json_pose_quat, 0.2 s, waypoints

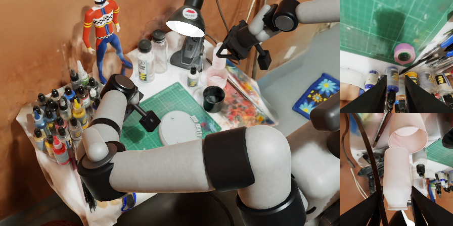R 489 -222 133, 56 30 -77, -47 88 1, 37. L 516 128 81, 31 10 -94, -33 94 -1, 25. Camera -152 451 1105, 46 -35 -81, -60 -80 0
{"right": {"position": [0.489, -0.222, 0.133], "rotation": [0.327, -0.226, 0.914, 0.084], "gripper": 0.037}, "left": {"position": [0.516, 0.128, 0.081], "rotation": [0.164, -0.166, 0.972, 0.025], "gripper": 0.025}}

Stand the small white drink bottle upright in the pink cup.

{"right": {"position": [0.484, -0.217, 0.135], "rotation": [0.331, -0.224, 0.913, 0.080], "gripper": 0.033}, "left": {"position": [0.517, 0.128, 0.082], "rotation": [0.165, -0.165, 0.972, 0.026], "gripper": 0.026}}
